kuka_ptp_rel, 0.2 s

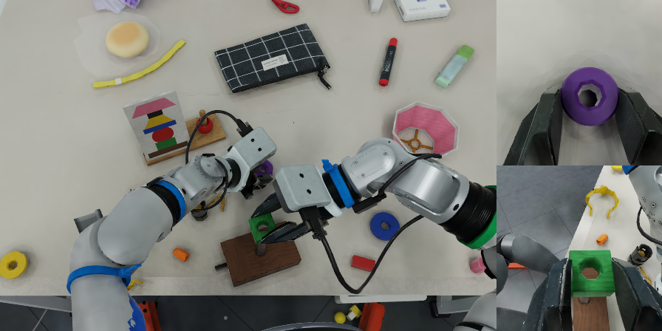R joints -76 -63 52 -16 64 31 58, 227 -11 166, -16 84 -52, 98 19 1, 32. L joints -91 30 -111 34 -90 8 -18, 378 -41 14, 30 -63 -72, -91 -42 -1, 35. Camera 76 32 671, 43 -7 -90, -15 -99 0

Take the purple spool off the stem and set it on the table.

R: PTP_REL {A1 1.80, A2 0.85, A3 1.77, A4 -0.53, A5 -2.59, A6 -1.59, A7 -1.32}
R: GRIP(0.0)
L: PTP_REL {A1 -0.03, A2 -0.08, A3 0.08, A4 -0.31, A5 -0.23, A6 0.18, A7 0.69}
L: GRIP(52.1)
